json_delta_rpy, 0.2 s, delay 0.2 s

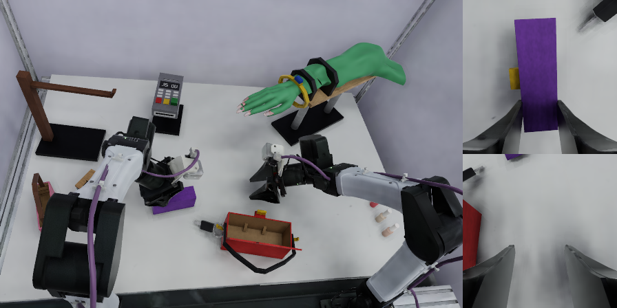R 326 -61 72, 14 88 -45, 98 -18 -4, 53. L 298 180 76, 9 -58 -81, -99 -16 1, 36. Camera -118 200 859, 56 -21 -80, -11 -98 18

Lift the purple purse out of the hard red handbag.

{"right": {"position": {"x": 0.8, "y": 25.9, "z": -10.6}, "rotation": {"roll": 2.2, "pitch": -0.6, "yaw": 3.8}, "grip": 0.61}, "left": {"position": {"x": 0.9, "y": -0.5, "z": 0.4}, "rotation": {"roll": -0.3, "pitch": -0.3, "yaw": -0.1}, "grip": 0.00}}
